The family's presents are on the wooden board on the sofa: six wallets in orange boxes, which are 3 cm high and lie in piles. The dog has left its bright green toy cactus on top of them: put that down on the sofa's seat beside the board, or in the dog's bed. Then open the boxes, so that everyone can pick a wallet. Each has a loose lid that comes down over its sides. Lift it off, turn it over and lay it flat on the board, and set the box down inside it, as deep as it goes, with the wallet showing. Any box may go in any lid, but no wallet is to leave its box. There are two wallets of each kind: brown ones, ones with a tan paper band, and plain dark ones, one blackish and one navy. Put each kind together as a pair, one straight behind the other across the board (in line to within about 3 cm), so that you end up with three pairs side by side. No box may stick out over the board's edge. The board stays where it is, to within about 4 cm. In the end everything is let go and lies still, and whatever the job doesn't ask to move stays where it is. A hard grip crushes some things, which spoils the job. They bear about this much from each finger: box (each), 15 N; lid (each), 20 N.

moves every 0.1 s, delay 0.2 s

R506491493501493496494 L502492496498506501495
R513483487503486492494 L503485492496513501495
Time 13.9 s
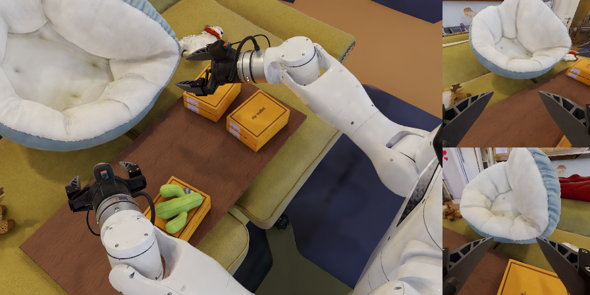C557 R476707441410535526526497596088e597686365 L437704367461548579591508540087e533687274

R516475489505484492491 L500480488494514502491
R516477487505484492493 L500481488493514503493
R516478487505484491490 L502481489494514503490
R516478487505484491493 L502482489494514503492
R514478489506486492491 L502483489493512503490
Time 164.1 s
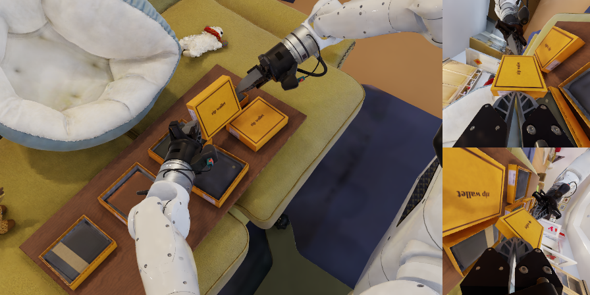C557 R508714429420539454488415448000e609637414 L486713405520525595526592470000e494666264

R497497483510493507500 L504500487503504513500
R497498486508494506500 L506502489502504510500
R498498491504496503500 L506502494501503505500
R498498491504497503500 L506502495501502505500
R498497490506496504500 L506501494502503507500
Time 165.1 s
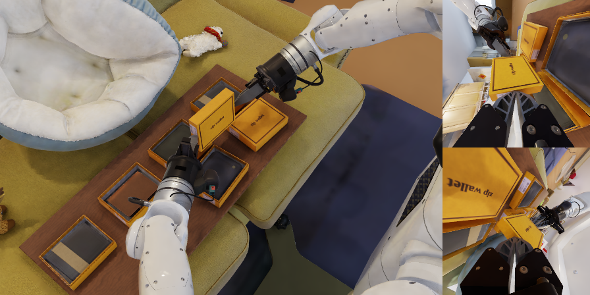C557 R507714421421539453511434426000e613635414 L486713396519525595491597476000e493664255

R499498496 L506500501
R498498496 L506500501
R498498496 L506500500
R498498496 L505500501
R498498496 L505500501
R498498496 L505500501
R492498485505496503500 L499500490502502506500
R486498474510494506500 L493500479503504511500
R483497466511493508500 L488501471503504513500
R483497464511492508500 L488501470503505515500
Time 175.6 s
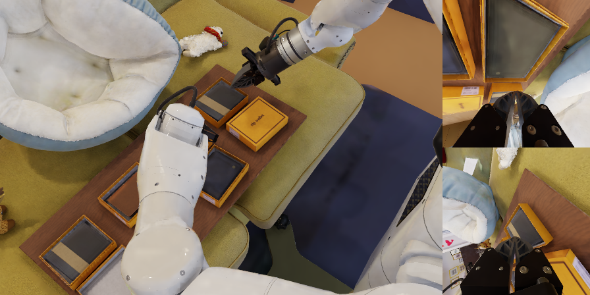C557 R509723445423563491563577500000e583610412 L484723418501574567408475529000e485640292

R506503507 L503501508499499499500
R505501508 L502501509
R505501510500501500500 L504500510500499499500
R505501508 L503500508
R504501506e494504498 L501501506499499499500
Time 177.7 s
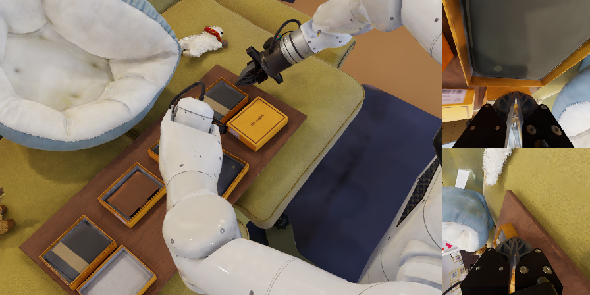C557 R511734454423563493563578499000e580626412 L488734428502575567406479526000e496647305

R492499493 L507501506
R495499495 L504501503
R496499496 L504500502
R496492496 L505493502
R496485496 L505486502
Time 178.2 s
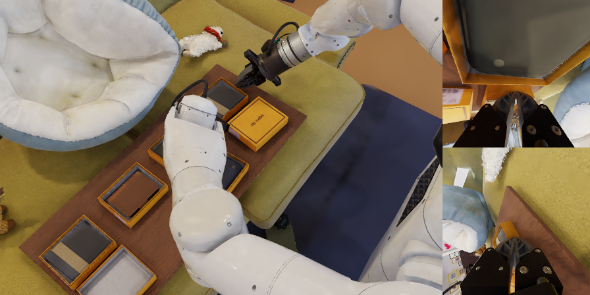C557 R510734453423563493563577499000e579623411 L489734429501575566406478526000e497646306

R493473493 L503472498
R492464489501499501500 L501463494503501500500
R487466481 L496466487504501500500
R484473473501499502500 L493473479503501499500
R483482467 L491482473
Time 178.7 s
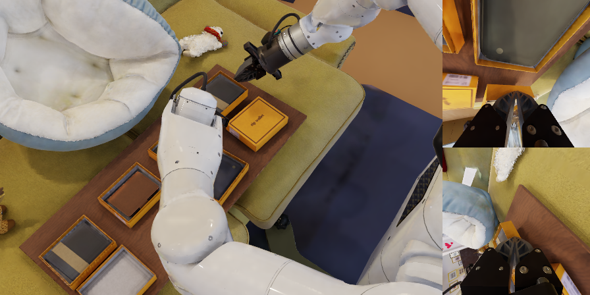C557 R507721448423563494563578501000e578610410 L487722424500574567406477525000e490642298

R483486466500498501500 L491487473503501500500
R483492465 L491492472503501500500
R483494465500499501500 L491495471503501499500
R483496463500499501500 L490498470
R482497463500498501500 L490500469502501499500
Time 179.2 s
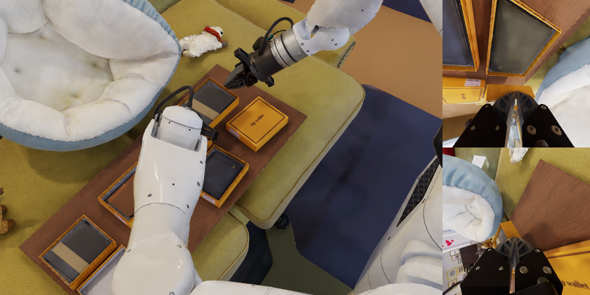C557 R500717433422562495562578502000e574600406 L480718409501571570406477525000e481640281

R482498463 L490500470
R483498463500498501500 L491500469502501500500
R483497463 L491500469
R483497463501498501500 L491501469502501499500
R483497463 L490500470503501499500
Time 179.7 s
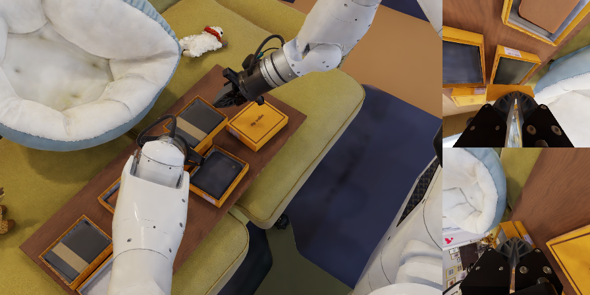C557 R493716417421562495561579505000e569596402 L473718393501569572406476524000e479638265

R483498461 L490501469
R483498462500498501500 L490500469502501500500
R483498462 L490500470
R484497462500498501500 L491501469502501499500
R484497462 L491500469
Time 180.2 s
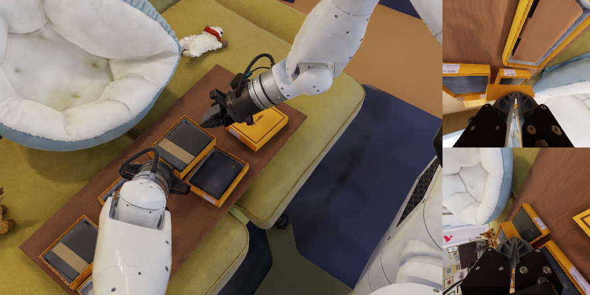C557 R486716403421561496561579507000e564594398 L467718378501567574406475524000e479636252

R484498461500498501500 L490501469502501499500
R484498462501497501500 L490500470503501500500
R484499460 L489501469
R484499461500498501500 L490500470502500499500
R485498461 L490500470
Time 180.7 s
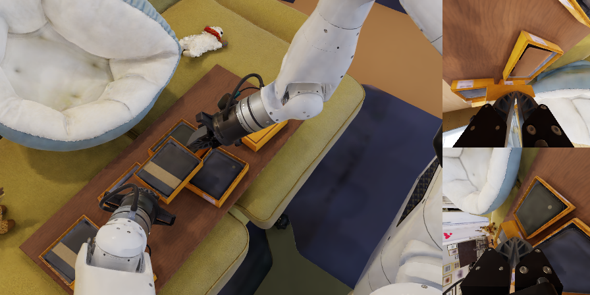C557 R479716387420560496560579510000e558594392 L460719362502564577406474523000e482633239

R485498460500498501500 L489501469502501500500
R484498460 L489500470
R485499459500497501500 L489501469502500500500
R485499460500497501500 L489501470
R485499460 L489501469502501499500
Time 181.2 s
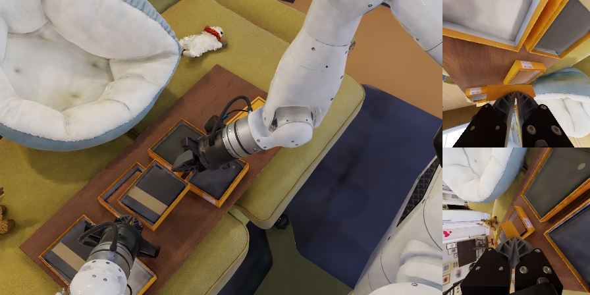C557 R472715371420559497559580512000e552595386 L453718346502561579406473522000e485631230

R484497460500498501500 L488500470
R484497460 L488501470502500500500
R484498460500497501500 L488501470
R484498461500497501500 L489501469502501499500
R484497461 L489500470
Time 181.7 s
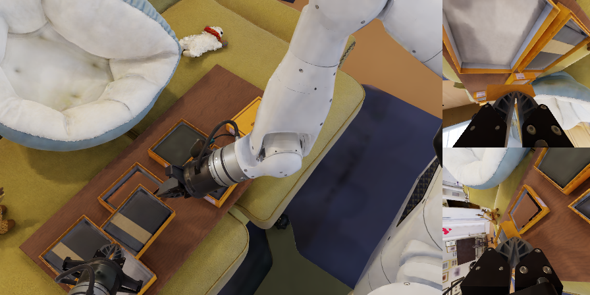C557 R465715355420559497558580514000e546597379 L446719330502559581406473522000e489629224

R485497460500498501500 L488501470502500500500
R486498463 L489501473e505505495
R488498467500498501500 L492502477502500499500
R490498473 L494500483
R494498481e499508502 L498500491
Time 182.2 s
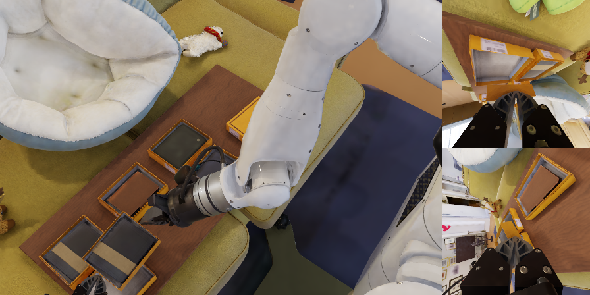C557 R458715339419559498558580516000e542601373 L439719314502556583406473521000e491629221

R495498484e500509506 L498498494
R494498484499498501500 L498498494
R495498483 L497499493
R496498485 L499499495
R496498487 L499498497502501500500
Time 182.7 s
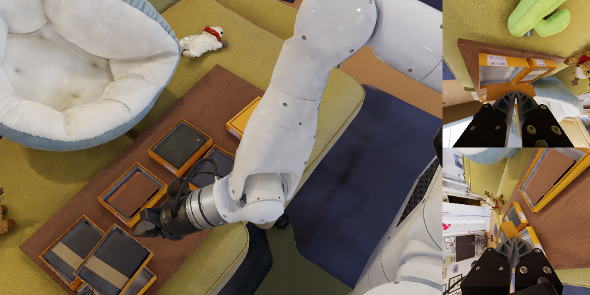C557 R456715334419558497557580517000e541604372 L437720309502556583406473521000e491630221

R496498488e500508503 L500498497
R496499487e500509504 L500500497
R497499488 L500499498
R498498491
R499498493 L502499503
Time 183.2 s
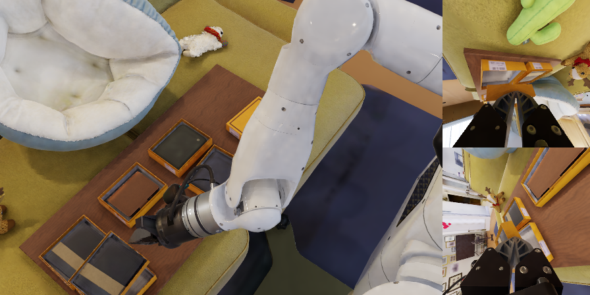C557 R454715330419558497557580517000e540606372 L435720305502555583406472521000e491631221

R499498494 L503499504
R499498494 L503499504
R499498495 L503499504
R499498495 L503499504
R499498495 L503498504
R499499495 L503498504
R500507496502499504500 L504506505503502503500
R502515497504500507500 L505513507505502506500
R505520495502500504500 L508518505503502503500
R503517494 L507517503
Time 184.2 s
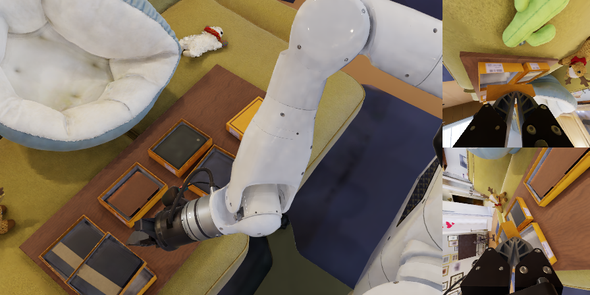C557 R454717330416554499552583520000e540610371 L434722306499552585408466520000e491632222

R499511495 L504512504
R498509494e501514504 L503510503
R497505492e502512505 L502506501
R497502492 L501502501
R496499493 L501500501500501500500
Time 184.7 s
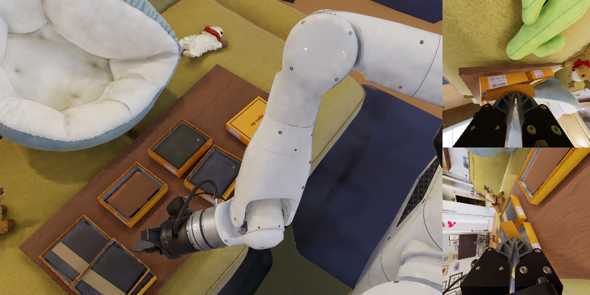C557 R454724329415553499552583520000e539618371 L434728305500552585408466520000e490635225

R497499493498499501500 L502499502
R499503494495499504500 L504499503497501503500
R501507495493499506500 L505498504494501506500
R505511497493499505500 L508495505495502505500
R506509496494499505500e508525512 L509495505496502504500
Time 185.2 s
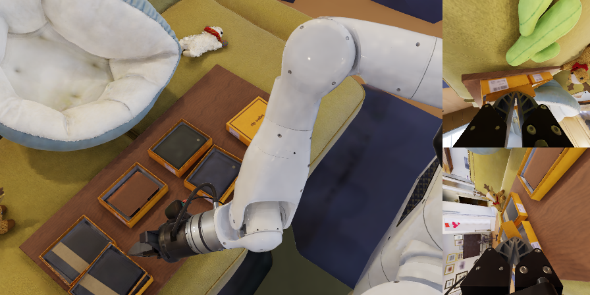C557 R453725328413549496548586516000e540623372 L433729303496557582410463522000e491634223

R507506494496499503500e507518509 L510496504498501503500
R507503493 L511496502
R503500493496499497500 L508499501498502496500
R501501494494499493500 L506502503495502492500
R499500497492500492500 L502502507494501491500
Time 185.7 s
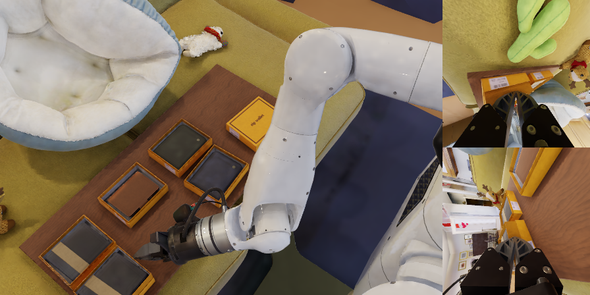C557 R456728327412547492546588510000e542629376 L436728302496562578411463525000e492630220

R499502497491500491500 L502502508493501491500
R500501497495500495500 L503499508497501495500
R500498497 L503496507
R501501495 L504501505
R500505495 L504504505
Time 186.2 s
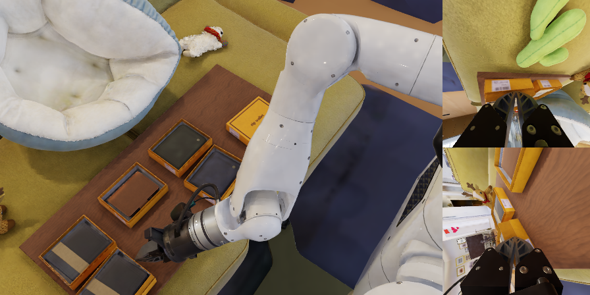C557 R456729327417555489555583501000e543625378 L436730302503570572407476527000e490630222

R497504498500496500500 L503504506501499499500
R494501500500493500500 L502501506501497499500
R495497504500496501500 L501500503
R500497504 L500499499
R504499503 L498500497e502505499
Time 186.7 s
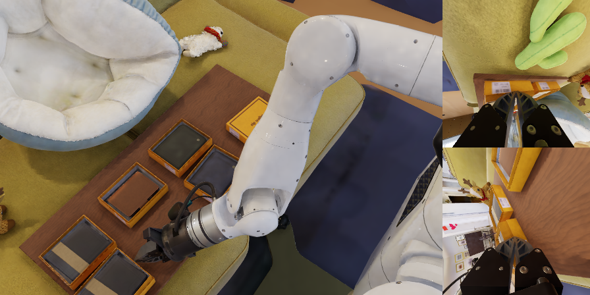C557 R454731328418555484555583504000e543625378 L435731302500569572406475524000e490631222

R505500505 L497500496e502505499
R504497506 L497498496
R502493505 L498494497
R501487505 L497486497
R502483504 L497482497
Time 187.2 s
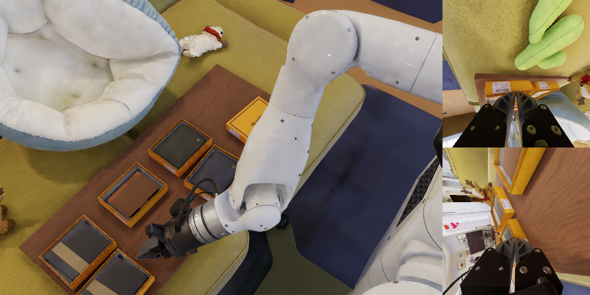C557 R456728329418555483555584504000e544623380 L434729301502569573406476525000e491632222

R501489503 L497487498
R500497502 L498495499
R501501503
R501501502
R501501502
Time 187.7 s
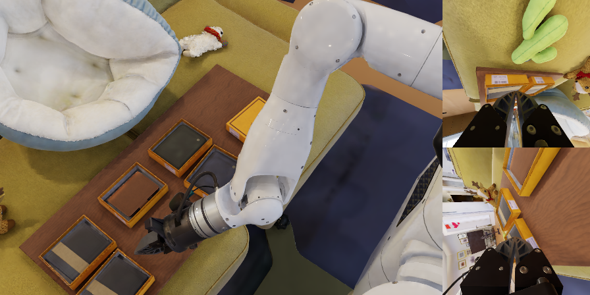C557 R456725330418555484555584504000e544619382 L434725301501569573406476525000e492630220

R501501502
R501501502
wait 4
R506497508499501499500 L506498508500502502500
R512495516 L512496517499504503500
R516496523498502500500 L518496524499505503500
R520498525498502499500 L520497528500506504500
R522500527498502499500 L521498529500506504500
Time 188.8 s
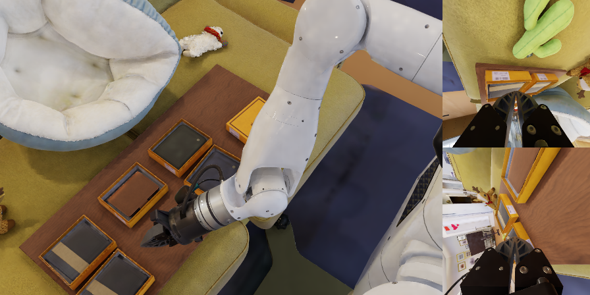C557 R460724336418555484556583501000e547617386 L438725306502570572408473529000e492629220

R520499527498503500500 L521499529500506504500
R521501527498503499500 L522499529500507504500
R521500526498502499500 L523500530500507504500
R520499528498502499500 L522500530499507504500
R521499527498502499500 L523500529499507504500
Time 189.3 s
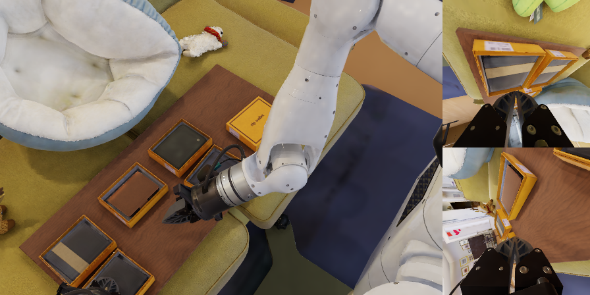C557 R471724350418556486557582496000e555613395 L448724320504571571414466538000e491629221

R521499528499503499500 L522499530500507504500
R521500527498503499500 L523499530500507503500
R520500527498502499500 L523500530500506503500
R521500528499502499500 L522500529500506504500
R520499528498502500500 L523500529499507504500
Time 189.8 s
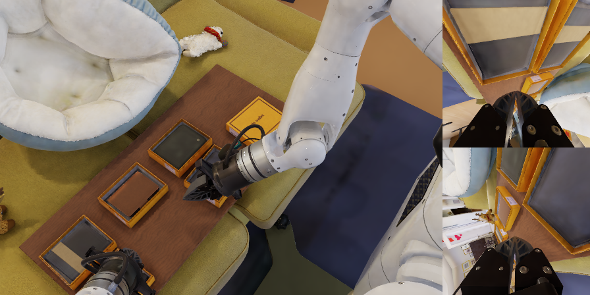C557 R482724364419558488559580490000e563609402 L458724334506572569421461548000e488631225

R521499527498503499500 L523500529499507504500
R521500529499503499500 L523499530500507504500
R520499527498502500500 L523500529500507504500
R521500529498503499500 L523500529500507504500
R520500529499503499500 L523500529499507504500
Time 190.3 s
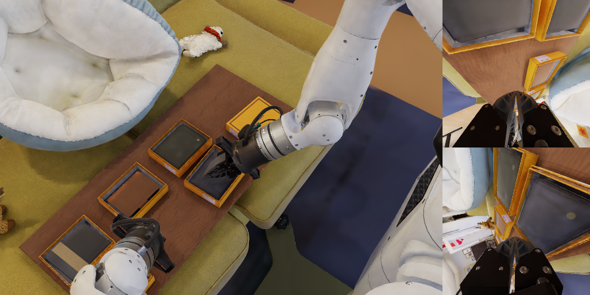C557 R493724378419558489559579485000e572606407 L468724348508574567430456557000e485634232

R520500528499502499500 L523500529499506504500
R520500528498502499500 L523499529500507503500
R520499530498503499500 L523500529500507503500
R521499530499503499500 L521501528499506504500
R521500529499503499500 L523501529499507504500
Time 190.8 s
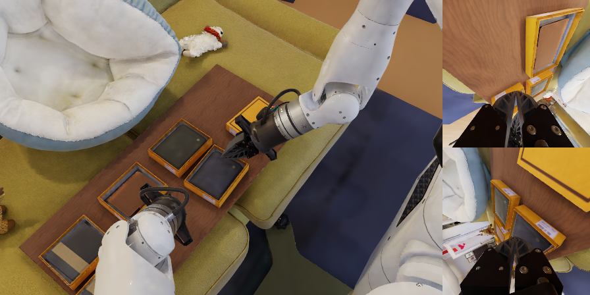C557 R503724392420560490560577479000e581603411 L479724363510576565440453565000e481636243

R520500529499503500500 L522500529499507504500e491493532
R520500529499502500500 L521500528499506504500e491489534
R521500529498502499500 L519500527499507505500
R521500530498503499500 L520500528500507505500
R521500530499503499500 L521501528499506505500
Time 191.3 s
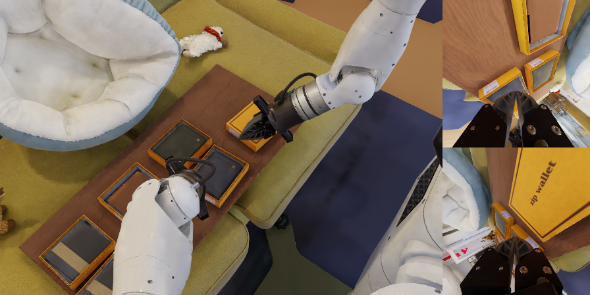C557 R514724406421560491560575474000e589602413 L489724377512578562451450572000e478635258

R521500529499502499500 L522501528499506504500e499489538
R520500529499502499500 L522500529499507504500e500484540
R521500530499503499500 L518500528499507505500
R521500529499503499500 L519500528500506505500
R519500527499502499500e500501500 L519501525499506504500
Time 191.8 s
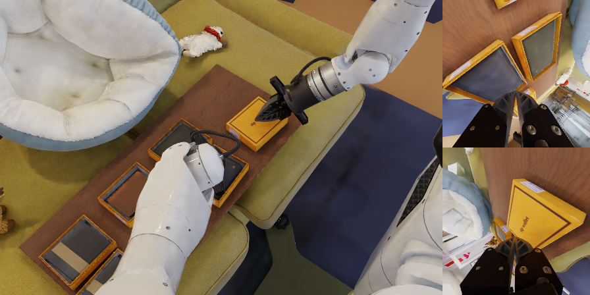C557 R526724422421561493560573468000e595601414 L501724393512579559464448577000e478631277

R516500523e497501500 L517501521499505503500e507486533
R514501518500501499500 L512500518500504503500e506484528
R508501509 L505501509499503503500
R506501508 L504501508500502502500
R506500509499501500500 L506501509500502502500
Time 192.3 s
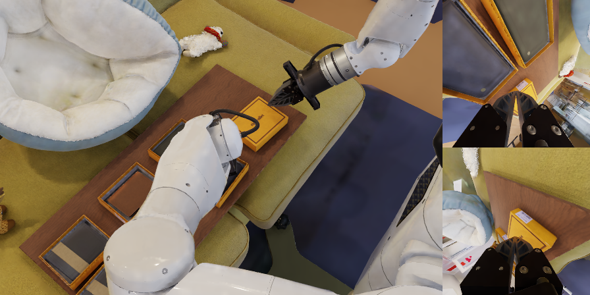C557 R532724430422562495560572466000e597602414 L507724401513581558471447580000e481628289

R508501509e496501500 L507501509e505492515
R506501507e493501499 L506501507500502501500e505491514
R505501505499500499500 L503500506499503502500
R505501505 L504500506
R505501506 L505500507
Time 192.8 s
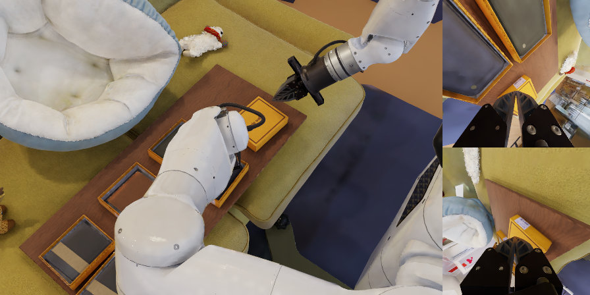C557 R535724434422562495560572463000e597603415 L510724405513581557475447581000e483626295

R505501506 L505501506500501501500
R503500503 L503501504
Re495499499 L502501501
Re495499499
hold
